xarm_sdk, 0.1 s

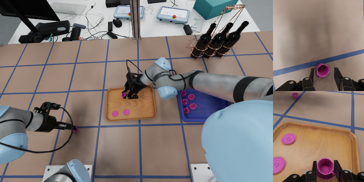R 498 87 35, -21 71 -68, 96 27 -1, 35. L 306 384 49, -3 -29 -96, -13 -95 29, 39. Camera 225 -13 697, 41 3 -91, -2 -100 -5
right.set_servo_cartesian([497.7, 87.1, 35.0, -179.5, -47.4, 105.5])
right.set_gripper_position(335)
left.set_servo_cartesian([306.5, 383.8, 49.1, 163.0, -0.3, -7.4])
left.set_gripper_position(376)

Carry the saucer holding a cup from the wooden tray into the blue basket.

right.set_gripper_position(256)
left.set_servo_cartesian([302.5, 384.9, 48.5, 162.8, 0.0, -7.8])
left.set_gripper_position(375)
